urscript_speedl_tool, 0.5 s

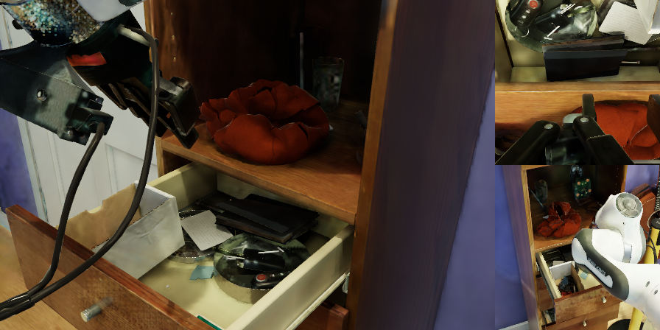R -81 209 503, 35 82 45, -77 -2 64, 42. Camera 306, 0 45 90, 100 0 0

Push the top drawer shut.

speedl(in_tool([0.258, -0.004, -0.030, 0.00, 0.44, 0.01]), a=5)
rq_move(255)
